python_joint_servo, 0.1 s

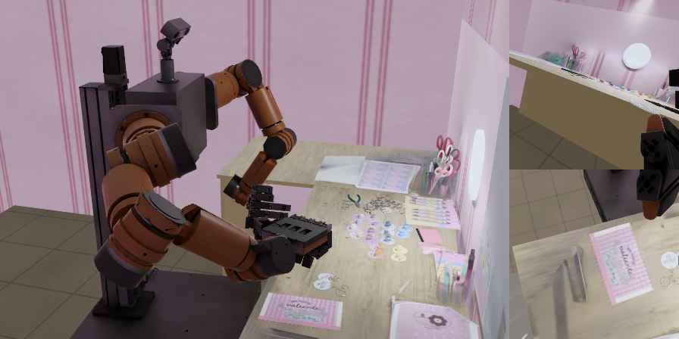R joints 112 -12 32 97 -138 -39 27, 470 -368 126, -17 15 -97, -89 -44 9, 50, tips -96 -74 149, -103 -125 153, -80 -143 150, -37 -90 43, -19 -109 34. L joints -120 -91 -107 -59 -95 -120 119, 407 129 21, 96 -7 -27, 20 -47 86, 36, tips -97 78 146, -94 112 147, -70 130 147, -37 91 42, -18 109 34. Torso joints 446. Base. Camera 583 -1639 856, -15 93 -34, 99 16 0
right.servo_j([1.960, -0.204, 0.555, 1.686, -2.411, -0.679, 0.477])
right.gripper.move(0.050)
right.move_thumb(-0.096, -0.074, 0.149)
right.move_index(-0.103, -0.125, 0.153)
right.move_middle(-0.080, -0.143, 0.150)
right.move_ring(-0.037, -0.090, 0.043)
right.move_little(-0.019, -0.109, 0.034)
left.servo_j([-2.086, -1.592, -1.859, -1.038, -1.664, -2.098, 2.084])
left.gripper.move(0.036)
left.move_thumb(-0.097, 0.078, 0.146)
left.move_index(-0.094, 0.112, 0.147)
left.move_middle(-0.070, 0.130, 0.147)
left.move_ring(-0.037, 0.091, 0.042)
left.move_little(-0.018, 0.109, 0.034)
torso.move(0.446)
base.move(0.000, 0.000, 0.000)

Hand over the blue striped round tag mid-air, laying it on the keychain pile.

right.move_thumb(-0.095, -0.074, 0.149)
right.move_index(-0.104, -0.125, 0.153)
right.move_middle(-0.080, -0.144, 0.150)
left.servo_j([-2.030, -1.569, -1.931, -0.951, -1.572, -2.063, 2.093])
left.gripper.move(0.035)
left.move_thumb(-0.096, 0.077, 0.146)
left.move_middle(-0.070, 0.129, 0.147)
left.move_little(-0.018, 0.109, 0.035)
